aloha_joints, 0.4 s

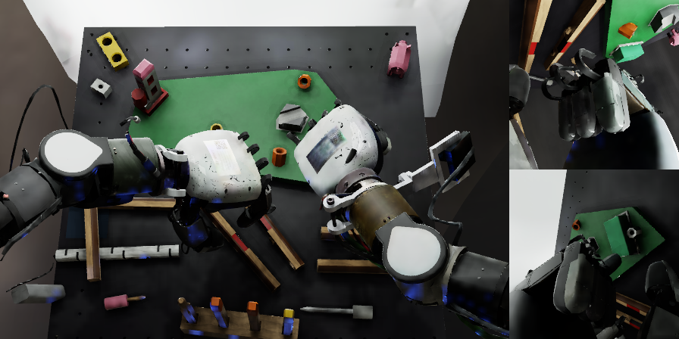R joints -25 -65 47 -95 -35 7, 457 -133 67, 3 18 -98, -89 -45 -11, 33, tips 40 100 67, 43 41 73, 23 74 2, 36 73 -13, 47 71 -29. L joints 24 -73 79 96 -32 -32, 397 19 52, -57 -29 -77, 55 -83 -9, 23, tips 35 -96 76, 32 -45 78, 25 -73 17, 41 -70 5, 56 -67 -8. Camera 153 -24 854, 38 1 -93, -4 -100 -3
[0.423, -1.274, 1.372, 1.671, -0.557, -0.564, 0.24, 0.035, -0.096, 0.076, 0.032, -0.045, 0.078, 0.025, -0.073, 0.017, 0.041, -0.070, 0.005, 0.056, -0.067, -0.008, -0.444, -1.136, 0.817, -1.660, -0.604, 0.127, 0.35, 0.040, 0.100, 0.067, 0.043, 0.041, 0.073, 0.023, 0.074, 0.002, 0.036, 0.073, -0.013, 0.047, 0.071, -0.029]

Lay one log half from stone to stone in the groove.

[0.430, -1.442, 1.542, 1.647, -0.561, -0.541, 0.30, 0.035, -0.096, 0.076, 0.032, -0.046, 0.078, 0.025, -0.073, 0.017, 0.041, -0.070, 0.005, 0.056, -0.067, -0.008, -0.489, -1.035, 0.769, -1.705, -0.605, 0.401, 0.28, 0.040, 0.099, 0.067, 0.043, 0.042, 0.073, 0.023, 0.074, 0.002, 0.036, 0.073, -0.013, 0.047, 0.071, -0.029]
